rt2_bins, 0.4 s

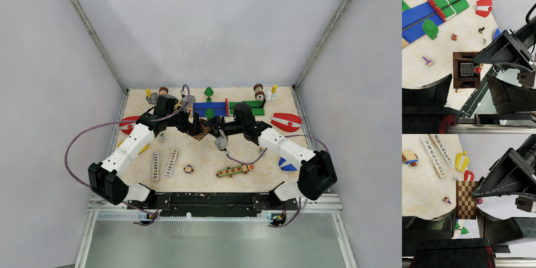R 287 13 238, 1 94 -34, 32 32 89, 48. L 281 64 247, 32 -75 -58, -62 -63 47, 89. Camera -156 12 972, 49 4 -87, 1 -100 -4

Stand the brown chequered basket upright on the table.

0 128 128 129 128 128 128 245 132 121 123 128 128 129 1
